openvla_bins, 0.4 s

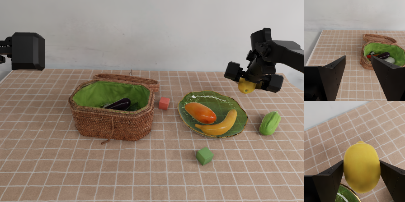R 372 -66 746, 16 29 94, 91 34 -26, 59. L -287 -86 394, -5 -3 100, 100 1 5, 50. Camera 511, 3 -76 -65

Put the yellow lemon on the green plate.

64 145 91 127 100 131 162 128 128 128 128 128 128 150
